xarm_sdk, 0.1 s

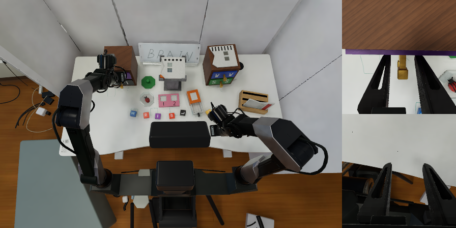R 192 -218 107, 19 2 -98, 7 -100 -1, 42. L 478 274 143, 57 0 -82, -1 -100 0, 34. Camera -10 8 983, 32 0 -95, -2 -100 0
right.set_servo_cartesian([191.8, -218.2, 107.2, -179.5, -11.2, 3.9])
right.set_gripper_position(364)
left.set_servo_cartesian([478.3, 274.1, 143.3, -179.8, -34.6, -0.5])
left.set_gripper_position(295)

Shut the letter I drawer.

right.set_servo_cartesian([191.8, -218.2, 107.3, -179.6, -11.2, 3.9])
right.set_gripper_position(367)
left.set_servo_cartesian([481.2, 274.1, 144.9, -179.8, -35.1, -0.3])
left.set_gripper_position(297)
